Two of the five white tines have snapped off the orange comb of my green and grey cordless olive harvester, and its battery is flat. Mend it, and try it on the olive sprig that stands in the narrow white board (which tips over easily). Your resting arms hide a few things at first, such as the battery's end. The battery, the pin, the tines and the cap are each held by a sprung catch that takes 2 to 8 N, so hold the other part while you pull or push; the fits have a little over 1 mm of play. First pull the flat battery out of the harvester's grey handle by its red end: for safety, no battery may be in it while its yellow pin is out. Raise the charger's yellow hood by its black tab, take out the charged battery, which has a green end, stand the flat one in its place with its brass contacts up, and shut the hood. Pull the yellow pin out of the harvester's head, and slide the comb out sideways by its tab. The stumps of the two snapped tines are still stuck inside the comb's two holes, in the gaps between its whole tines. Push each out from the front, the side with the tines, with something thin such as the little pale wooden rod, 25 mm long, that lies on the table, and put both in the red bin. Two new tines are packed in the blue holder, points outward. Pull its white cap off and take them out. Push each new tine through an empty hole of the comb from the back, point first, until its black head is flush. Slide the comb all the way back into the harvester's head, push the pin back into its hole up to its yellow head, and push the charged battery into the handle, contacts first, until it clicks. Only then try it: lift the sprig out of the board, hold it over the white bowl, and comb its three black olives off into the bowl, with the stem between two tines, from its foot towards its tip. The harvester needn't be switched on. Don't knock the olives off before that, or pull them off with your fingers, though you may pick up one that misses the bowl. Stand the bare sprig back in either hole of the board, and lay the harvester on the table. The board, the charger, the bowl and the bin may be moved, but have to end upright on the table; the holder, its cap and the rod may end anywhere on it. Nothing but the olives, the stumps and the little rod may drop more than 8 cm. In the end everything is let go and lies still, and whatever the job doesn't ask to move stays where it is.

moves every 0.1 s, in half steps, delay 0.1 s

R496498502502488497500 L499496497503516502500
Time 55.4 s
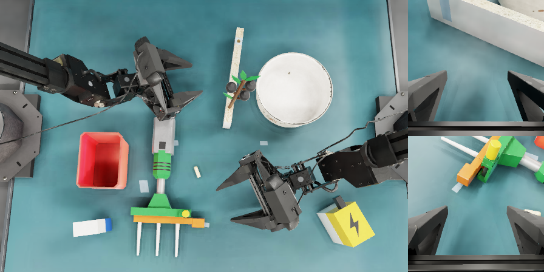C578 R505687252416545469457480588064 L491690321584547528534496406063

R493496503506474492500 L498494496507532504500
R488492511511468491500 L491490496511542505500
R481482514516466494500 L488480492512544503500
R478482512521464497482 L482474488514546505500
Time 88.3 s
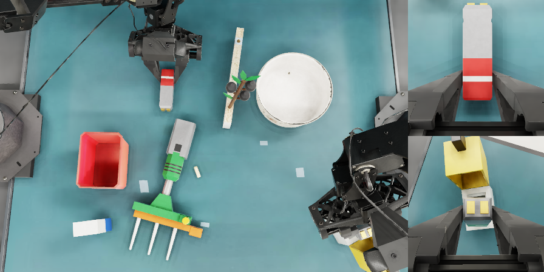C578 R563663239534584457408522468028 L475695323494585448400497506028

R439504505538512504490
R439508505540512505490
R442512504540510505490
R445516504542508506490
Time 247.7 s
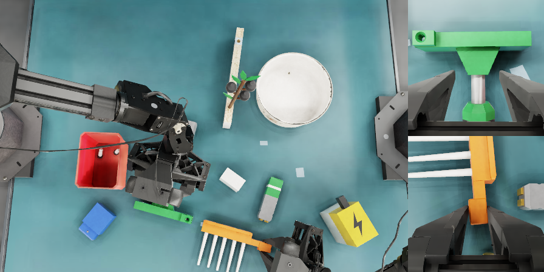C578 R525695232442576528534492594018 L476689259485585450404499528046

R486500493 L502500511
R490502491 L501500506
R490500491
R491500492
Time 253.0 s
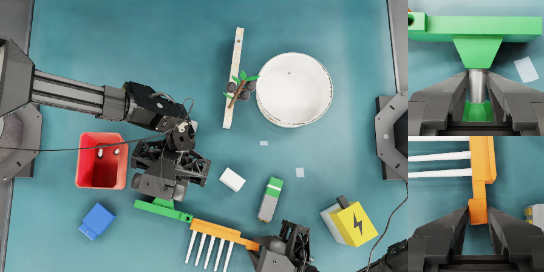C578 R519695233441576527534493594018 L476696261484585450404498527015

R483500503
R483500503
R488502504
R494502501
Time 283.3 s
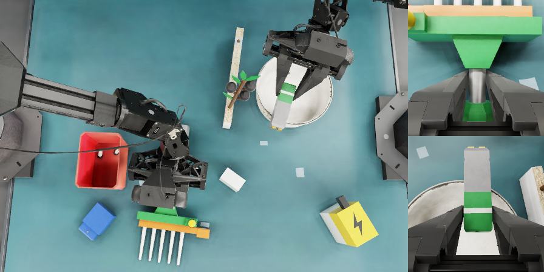C578 R534673307476571434404494529028 L476696257491586449401498514015

R450488582511492495490
R441490576509494497490
R433490571510496500490
R429490566509494501490
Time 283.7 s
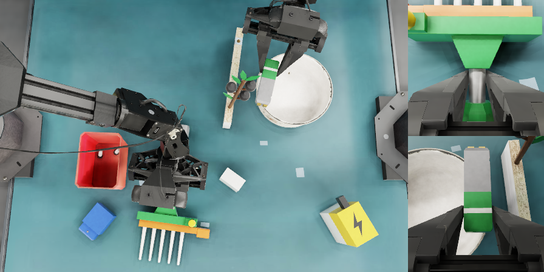C578 R524673321482575437403496523028 L476696257491586449401498514015

R421494553508494503490
R415498537505494503490
R411500529504494505490
R411504514503494507490
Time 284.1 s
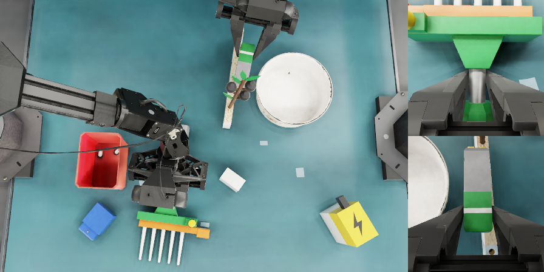C578 R511675327485577438402496519028 L476696257491586449401498514015

R412510506500496507490
R411510500498496506490
R416516485496496507490
R422522476491496506490
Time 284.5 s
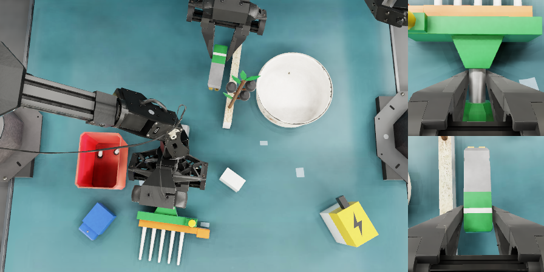C578 R500680326486575436402497517028 L476696257491586449401498514015

R425524471491498506490
R431524466489498505490
R443522466491498503490
R452514470491500503490
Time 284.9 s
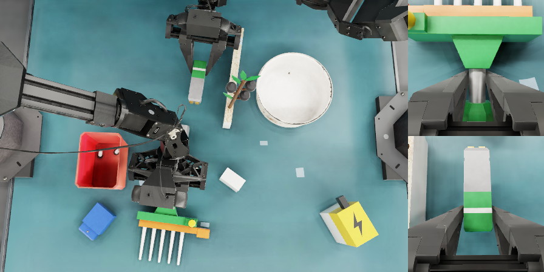C578 R490689320489571430401499515028 L476696257491586449401498514015

R460506473492500504490
R465496484496500507490
R473494489498500506490
R480494491500502507490
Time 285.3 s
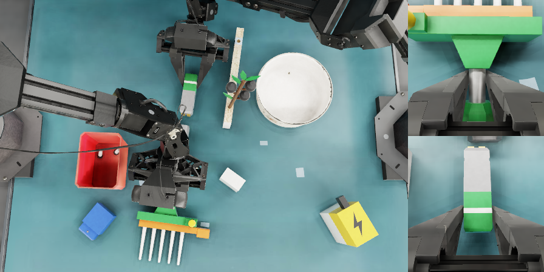C578 R487694316490568427401501514028 L476696257491586449401498514015

R483490496500502507490
R483486496502502508490
R488490492501500506490
R488492489
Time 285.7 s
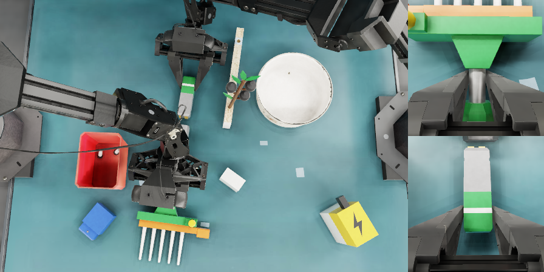C578 R486695315489568427401501515028 L476696257491586449401498514015

R488488485
R490486483
R489482488
R490482491
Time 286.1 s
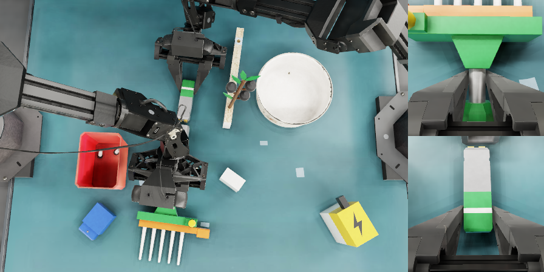C578 R485696314489567427401501516028 L476696257491586449401498514015

R490482491
R490480491
R491482492
R493484493
R494482498
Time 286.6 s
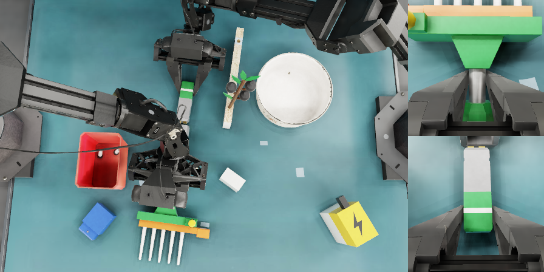C578 R485696312489568427401500515028 L476696257491586449401498514015

R495484504
R497488508
R497492508
R499494509
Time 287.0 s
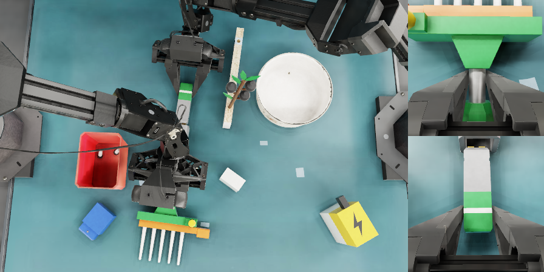C578 R484695312489568427401499514028 L476696257491586449401498514015

R498496506
R498496506
R499498504
R499498504
R498498503
hold
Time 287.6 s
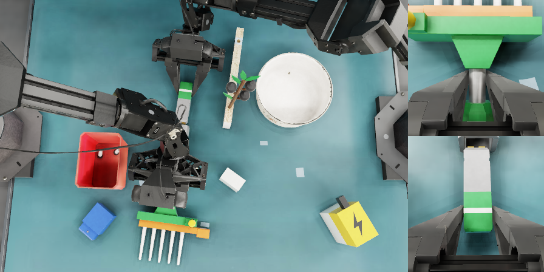C578 R484695312488568427401499515028 L476696257491586449401498514015

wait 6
R499500497
R497496498
R497498498
R498498496
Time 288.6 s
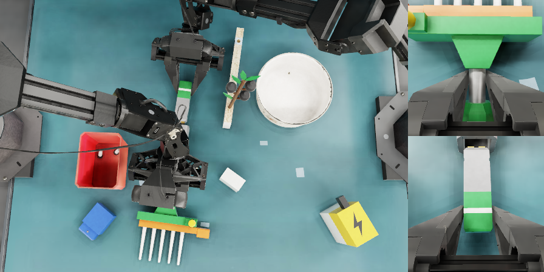C578 R484694312488568428401498515028 L476696257491586449401498514015

R501502496
R499502494
R498500492
R498502489
R498502484
R499502480
R498502467
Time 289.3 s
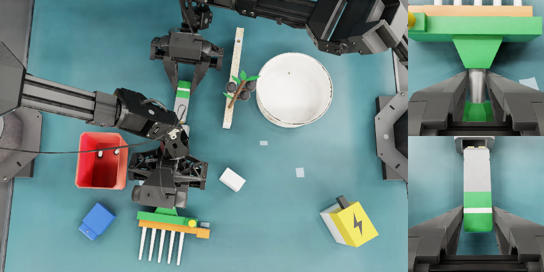C578 R483693312487568428401497515028 L476696257491586449401498514015

R497500457
R498500450501502498490
R497502447
R495498453
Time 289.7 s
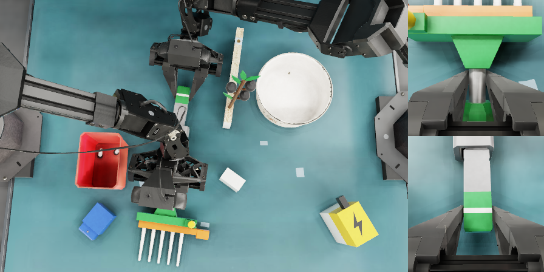C578 R483694309486569429402497517028 L476696257491585449401498515015

R495500443
R494502438 L501500506
R494500433 L501500506
R492498437 L503498507
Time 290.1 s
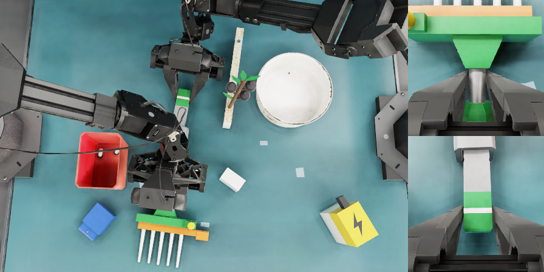C578 R483694306486569429402498518028 L476696256490585449401498515015

R494498445 L501500506
R496496463 L502498504
R497494472
R499494470
